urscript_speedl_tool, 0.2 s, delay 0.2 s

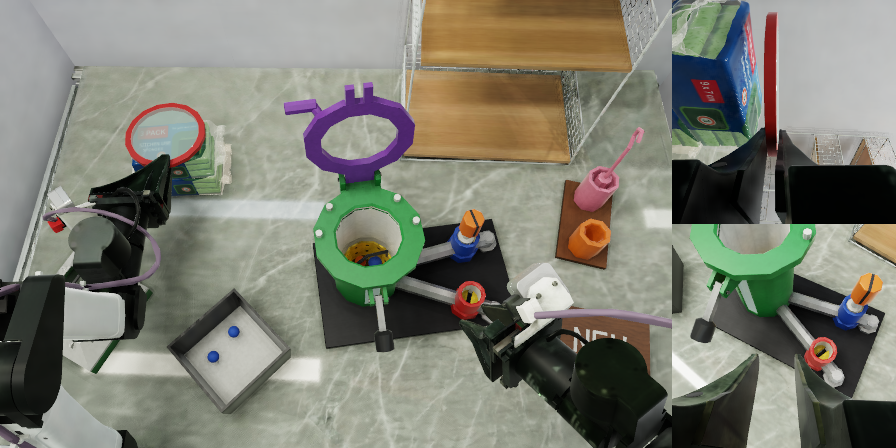R 154 668 190, -54 34 77, 82 0 57, 29. L -289 730 449, -3 7 100, 0 -100 7, 8. Camera 869, -3 90 43, 100 3 0

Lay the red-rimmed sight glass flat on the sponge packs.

speedl(in_tool([0.000, 0.000, 0.000, 0.00, 0.00, 0.00]), a=5) # right
rq_move(165) # right
speedl(in_tool([-0.002, -0.028, 0.002, 0.00, 0.00, 0.00]), a=5) # left
rq_move(255) # left
